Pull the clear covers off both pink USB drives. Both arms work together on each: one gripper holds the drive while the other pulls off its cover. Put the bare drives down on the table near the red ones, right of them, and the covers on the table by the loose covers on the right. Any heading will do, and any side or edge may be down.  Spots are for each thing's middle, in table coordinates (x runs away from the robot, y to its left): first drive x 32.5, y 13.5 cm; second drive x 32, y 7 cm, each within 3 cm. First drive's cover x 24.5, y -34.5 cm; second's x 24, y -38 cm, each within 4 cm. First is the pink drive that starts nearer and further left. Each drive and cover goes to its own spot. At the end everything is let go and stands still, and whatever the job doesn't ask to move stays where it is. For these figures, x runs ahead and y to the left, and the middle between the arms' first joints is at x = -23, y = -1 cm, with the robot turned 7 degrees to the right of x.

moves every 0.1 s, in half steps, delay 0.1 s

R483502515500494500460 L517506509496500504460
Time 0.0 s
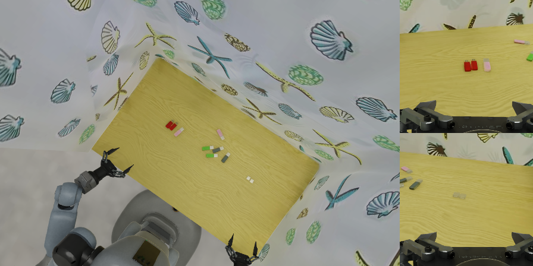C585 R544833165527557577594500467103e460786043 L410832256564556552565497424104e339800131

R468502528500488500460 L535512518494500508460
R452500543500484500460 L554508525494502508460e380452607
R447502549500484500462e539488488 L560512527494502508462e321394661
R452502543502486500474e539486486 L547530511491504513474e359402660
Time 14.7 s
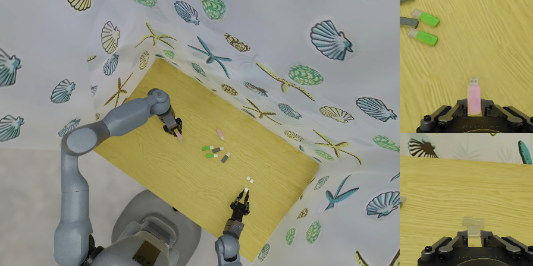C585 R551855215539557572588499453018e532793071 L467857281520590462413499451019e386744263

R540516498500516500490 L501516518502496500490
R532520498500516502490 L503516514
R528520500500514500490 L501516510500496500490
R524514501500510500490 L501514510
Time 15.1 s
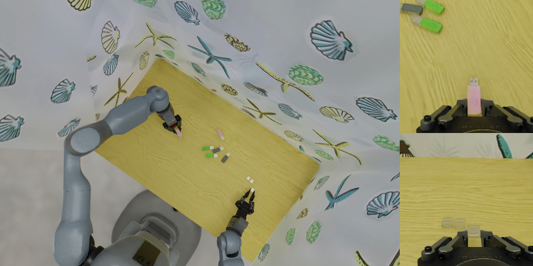C585 R559859214546557568583499444018e529797074 L466860284521590463414499449019e388747263

R518512499500508500490 L502510508
R516510499500508500490e484520507 L504508506
R510506501e486518507 L506504504500498500490
R508510500500506500490 L504504502
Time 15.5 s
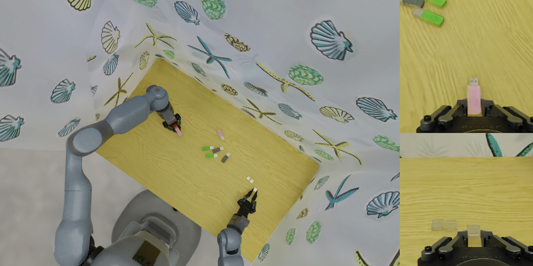C585 R562861214550557565580500440018e527801076 L466862286522590463415499448019e389749263

R506512498500506500490 L504506500
R504512500500506502490 L504508500500498498490
R504512500500506500490 L506508500
R502508500 L504504500
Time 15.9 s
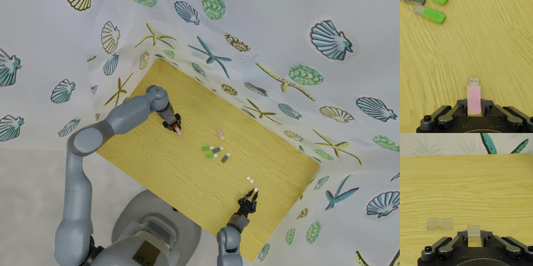C585 R564863214553557563577500436018e525803077 L466864286522590463416499446019e389749263

R500506500
L504500500
L504500500
hold
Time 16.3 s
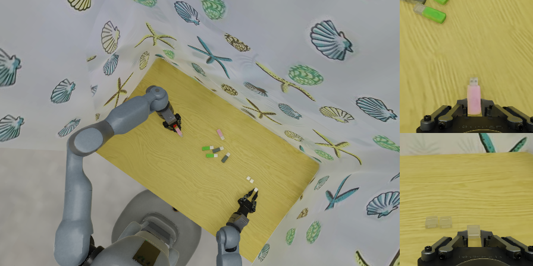C585 R564864214553557563577499436018e524804077 L466864286523590463416499446019e389750263

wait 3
R500500500500500500514 L502500500500500500514
R500500500500500500514 L502500500500500500512
R500500500500500500511 L500500500500500500510
hold
hold
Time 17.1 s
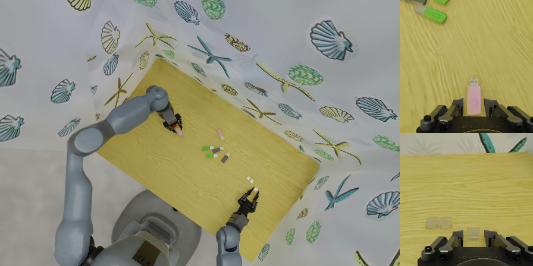C585 R564864214553557563577499436029e525803077 L466864286523590463416500446030e389750263

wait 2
R496488504498488500500 L500490498502502502500
R494476508496476500500 L500480496506506504500
R486464527494470500500 L503464486508508504500
R474460544494466500500 L504454474508510504500
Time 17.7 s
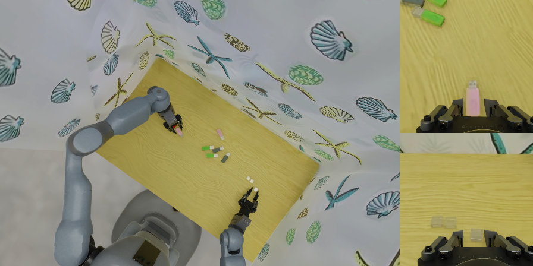C585 R562862215545559567583499445029e529799076 L467861285520592465414499448030e389747263

R463466556496468500507 L506454460506510502506
R463478558496472500507 L509458453504508502506
R461484560498474500505 L505464454504506504505
R465486558498476498500 L507466452506508502500e478480497
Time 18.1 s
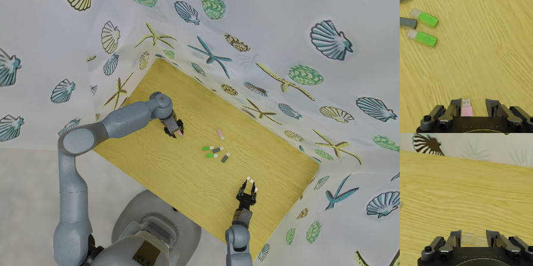C585 R555856227529562573594498465035e536796082 L468853278517593468412500453035e385740263

R461492558496476500500e531494550 L507468450506508502500e478484497
R461494558496476500500e535490554 L509470447504508502500
R467494558496476498500 L511470447504508502500
R465498560496476500500 L509472447506506502500
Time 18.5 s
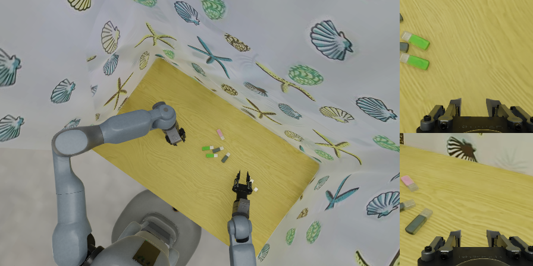C585 R546854239515564576598497483036e541795092 L469847268513595471410500457036e382736263

R463498560496476500500 L509474447506506502500
R467502558494476500500e530484566 L509474445504508502500
R465502560494476500500e532476570 L509476445506508502500
R469502560496476498500 L511478445506508502500e502494500
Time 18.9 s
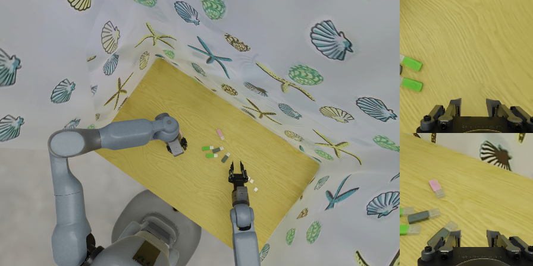C585 R537854251501566575600498501036e545795104 L471843258511596475408500460036e382732262

R465506560496476500500 L511480441504508502500e506498500
R469510556496478500500 L509484443504508504500
R475508550496480500500e516476565 L507488450504508504500
R484506533498488500500e517472549 L506488466504506500500
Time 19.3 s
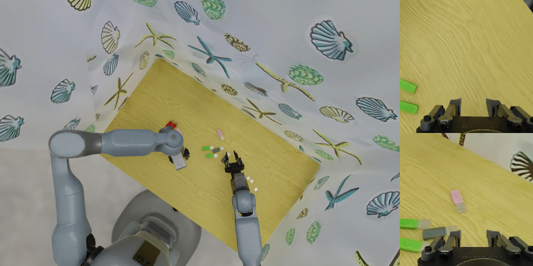C585 R528855264486568572598499521036e548792119 L473839246507597478406499466036e384730262

R492506529498488498500 L504494474504504500500
R485510525496484498500 L505496476504504502500
R487506525498486500500 L505498476504506502500
R493506520498490500500 L505498482
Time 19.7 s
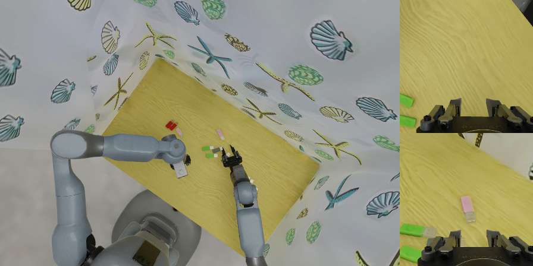C585 R525856269480569569596499529036e550788127 L474839241506598480405499468036e386729262

R495508514498492500500e510476529 L503498486e504506502
R493504512498492500500e512472527 L503498490502502500500
R500504508498494498500 L499500490
R499502510500494498500 L498502492502502502500
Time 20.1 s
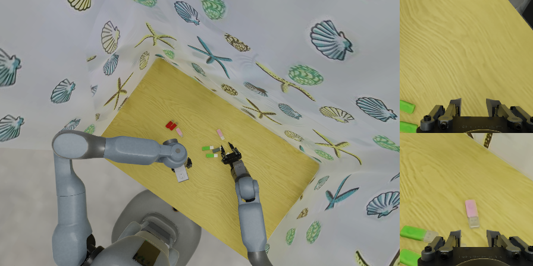C585 R524857272475570567594499535036e551785133 L475838239506598481405500469036e387729262

R494506508498494500500 L500506494
R494506508498494500500 L500508494502502502500
R496506508498494500500e505482520 L500508496
R498504504e505482514 L500504496
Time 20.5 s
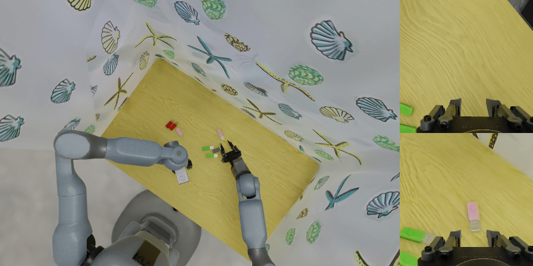C585 R523858273473571565592500539036e551784136 L475839237505598482405499470036e388729262

hold
hold
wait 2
R497512510500494500500
R495522522500488500500
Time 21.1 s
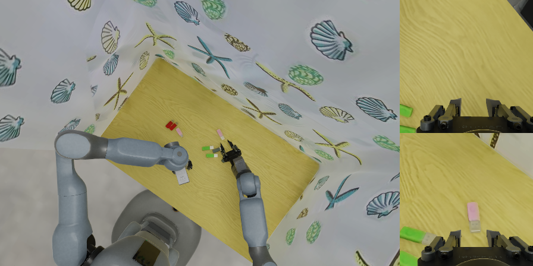C585 R523859274471571565591500541036e551782138 L475839237505598482405499470036e388729262

R499526524500490500500
R503522520500496498500
R503518512
R496510508
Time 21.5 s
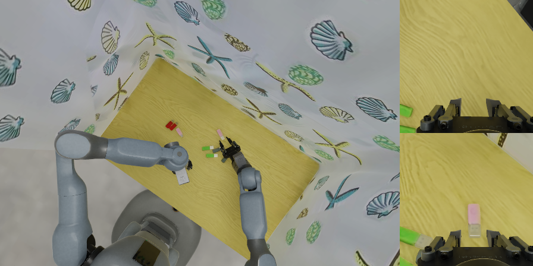C585 R521863279468571563589500546036e549782144 L475839237505598482405499470036e389729262

R500504504500500500464
R502502500500498500464
R500502500500498500475
R500502500500500500483
